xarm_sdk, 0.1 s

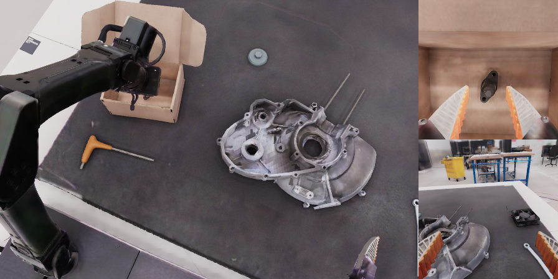R 242 -296 197, 100 -4 -8, -5 -100 -5, 90. L 436 298 54, 35 11 -93, 23 -97 -3, 35. Camera 134 3 750, 31 12 -94, 37 -93 0
right.set_servo_cartesian([241.6, -295.7, 196.5, -145.7, -84.5, -36.9])
right.set_gripper_position(850)
left.set_servo_cartesian([435.5, 297.5, 54.4, -178.2, -21.7, 12.8])
left.set_gripper_position(332)

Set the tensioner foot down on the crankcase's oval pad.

right.set_servo_cartesian([241.6, -295.7, 196.6, -145.6, -84.6, -37.0])
left.set_servo_cartesian([434.4, 295.3, 40.3, -179.9, -20.1, 13.0])
left.set_gripper_position(322)
